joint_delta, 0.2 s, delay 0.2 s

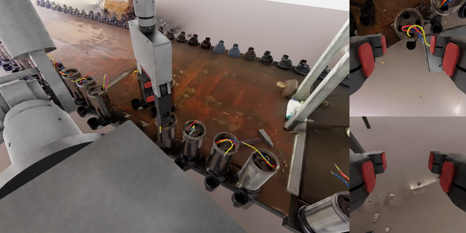R joints 71 -100 92 70 -72 -4 -118, 485 -427 -224, 75 -4 -66, -3 -100 2, 106. L joints -86 61 69 -114 -150 76 -16, 374 411 269, 0 1 -100, -31 -95 -1, 106. Torso joints 582. Base. Head 46 48. Camera 120 44 718, 46 48 -74, 72 -69 0

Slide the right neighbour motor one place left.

L485499509480494493475500 B500500500
